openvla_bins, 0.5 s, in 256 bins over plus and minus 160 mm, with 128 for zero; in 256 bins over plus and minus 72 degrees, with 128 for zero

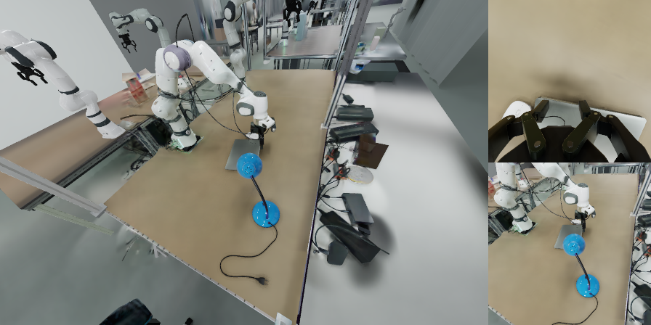R 123 -130 1040, 12 65 75, 1 75 -66, 63. Camera 745, -12 -65 -75

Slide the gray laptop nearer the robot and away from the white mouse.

135 101 157 126 120 119 255
